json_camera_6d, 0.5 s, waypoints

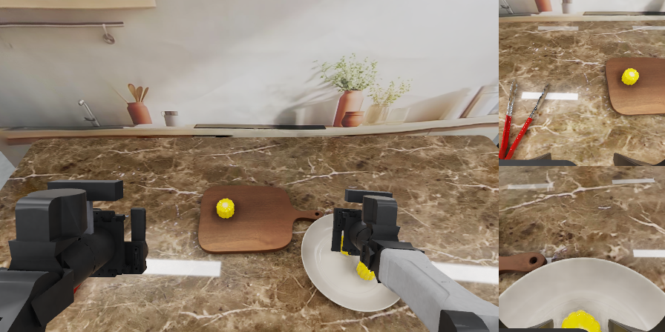R 249 190 743, 6 -3 100, 100 7 -6, 64. L -222 153 527, 1 -8 100, 100 1 -1, 73. Camera 706, 0 -68 -73
{"right": {"position": [0.249, 0.190, 0.743], "rotation": [0.063, -0.997, -0.038, 0.996, 0.065, -0.055], "gripper": 0.064}, "left": {"position": [-0.222, 0.153, 0.527], "rotation": [0.006, -0.996, -0.083, 1.000, 0.007, -0.013], "gripper": 0.073}}

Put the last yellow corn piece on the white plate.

{"right": {"position": [0.247, 0.177, 0.717], "rotation": [0.060, -0.992, -0.107, 0.997, 0.066, -0.050], "gripper": 0.064}, "left": {"position": [-0.222, 0.153, 0.527], "rotation": [0.006, -0.997, -0.083, 1.000, 0.007, -0.013], "gripper": 0.073}}
